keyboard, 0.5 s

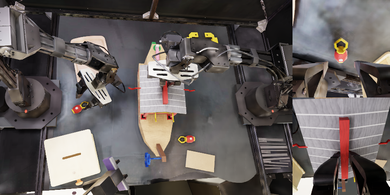R 181 651 272, 1 100 1, 100 -2 2, 14. L -99 804 241, -42 85 -32, 60 -1 -80, 44. Camera 861, 17 93 32, 98 -18 0

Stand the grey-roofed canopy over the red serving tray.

R> f17 x14
